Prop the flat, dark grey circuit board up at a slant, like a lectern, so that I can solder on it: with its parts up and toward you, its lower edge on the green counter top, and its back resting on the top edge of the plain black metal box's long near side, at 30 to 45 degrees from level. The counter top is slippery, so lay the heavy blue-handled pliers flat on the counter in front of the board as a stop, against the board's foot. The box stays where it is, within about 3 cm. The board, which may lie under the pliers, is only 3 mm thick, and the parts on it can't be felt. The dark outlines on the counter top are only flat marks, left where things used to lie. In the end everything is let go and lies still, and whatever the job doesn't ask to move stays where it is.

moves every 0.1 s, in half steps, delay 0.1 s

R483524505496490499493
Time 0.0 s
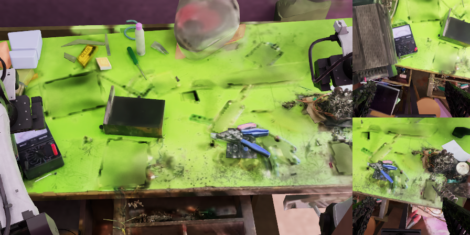C552 R589682421489588547598502520094 L414684390493588547598497520094

R467550510493480495493
R460560513491474495500
R455560520495470495492
R456556528497468494492
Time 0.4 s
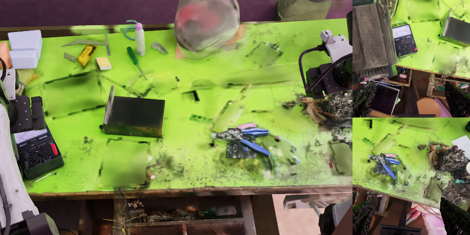C552 R584690421487591539596502528086 L414684390493588547598497520094

R456554528497470494500
R452560529495468495492
R450562529495466495492
R454558524497468496500
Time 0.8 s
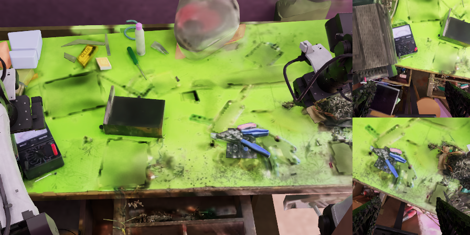C552 R578700423484593532591501542075 L414684390493588547598497520094

R452562525497466496492
R450564525497466496492
R449558523495466497500
R447562524495466497493
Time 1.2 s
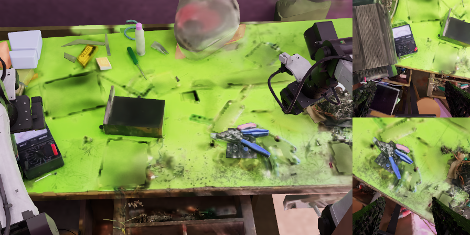C552 R571711426482595525583501556066 L414684390493588547598497520094

R447566522495464495493
R451562519495466495500
R450568517493466495492
R454570516495464493492
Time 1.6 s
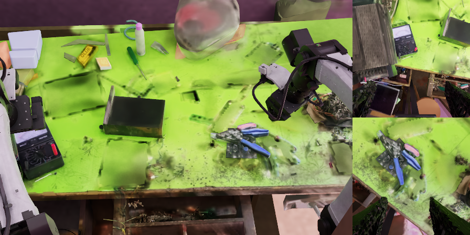C552 R564721429482597518573501569057 L414684390493588547598497520094

R459564511495468495495
R461570509495470495492
R465572508497476494492
R465574506497478494500
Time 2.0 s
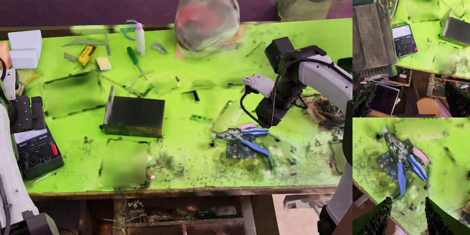C552 R558732430483598512562501579046 L414684390493588547598497520094

R470568503497484496491
R478556504500490498491
R484546503
R486540500
